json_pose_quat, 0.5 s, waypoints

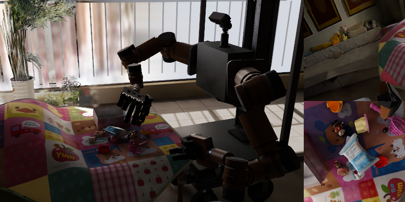R 495 89 144, 24 10 -96, -81 -52 -26, 150, tips -94 -46 167, -185 -208 114, -161 -231 111, -37 -90 43, -19 -109 35. L 429 512 100, 91 2 -40, 16 -94 31, 151, tips -94 46 167, -184 208 114, -159 232 111, -37 91 42, -19 109 34. Camera 942 1615 843, -32 -88 -34, -94 34 0
{"right": {"position": [0.495, 0.089, 0.144], "rotation": [0.102, -0.868, 0.479, -0.085], "gripper": 0.150, "thumb": [-0.094, -0.046, 0.167], "index": [-0.185, -0.208, 0.114], "middle": [-0.161, -0.231, 0.111], "ring": [-0.037, -0.090, 0.043], "little": [-0.019, -0.109, 0.035]}, "left": {"position": [0.429, 0.512, 0.100], "rotation": [0.089, 0.824, 0.153, 0.539], "gripper": 0.151, "thumb": [-0.094, 0.046, 0.167], "index": [-0.184, 0.208, 0.114], "middle": [-0.159, 0.232, 0.111], "ring": [-0.037, 0.091, 0.042], "little": [-0.019, 0.109, 0.034]}}

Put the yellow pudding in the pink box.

{"right": {"position": [0.464, 0.021, 0.079], "rotation": [0.018, -0.939, 0.343, -0.003], "thumb": [-0.094, -0.047, 0.167], "index": [-0.185, -0.207, 0.114]}, "left": {"middle": [-0.159, 0.231, 0.111]}}
